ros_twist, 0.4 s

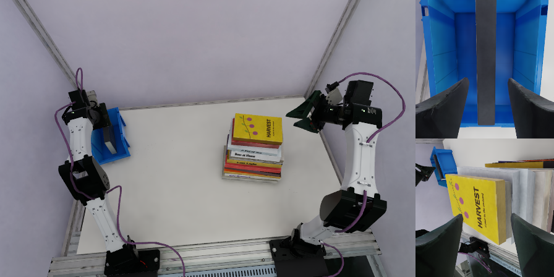R 371 -308 333, 66 52 -54, -16 -61 -78, 56. L 552 459 145, 62 15 -77, 24 -97 0, 45. Camera -101 14 976, 54 -2 -84, -7 -100 -2

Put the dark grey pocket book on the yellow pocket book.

right_twist: {linear: {x: 0.001, y: -0.004, z: 0.000}, angular: {x: 0.00, y: 0.00, z: 0.01}}
right_gripper: {position: 0.056}
left_twist: {linear: {x: 0.000, y: 0.000, z: 0.000}, angular: {x: 0.00, y: 0.00, z: 0.00}}
left_gripper: {position: 0.044}
